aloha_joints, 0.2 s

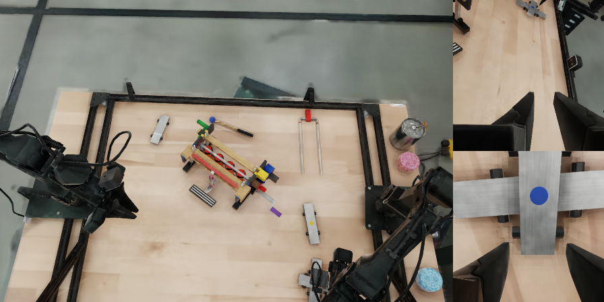R joints 51 103 59 -46 0 64, -228 -279 33, 1 -1 -100, 97 -23 1, 43. L joints -21 35 40 -42 1 -33, -94 244 245, -32 -75 -58, -89 3 46, 15. Camera -305 29 1070, 42 0 -91, 3 -100 2
[-0.362, 0.602, 0.705, -0.728, 0.017, -0.574, 0.19, 0.894, 1.806, 1.033, -0.806, 0.006, 1.122, 0.54]

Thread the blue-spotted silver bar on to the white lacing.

[-0.348, 0.616, 0.707, -0.728, 0.031, -0.565, 0.18, 0.891, 1.836, 1.011, -0.756, 0.001, 1.120, 0.52]
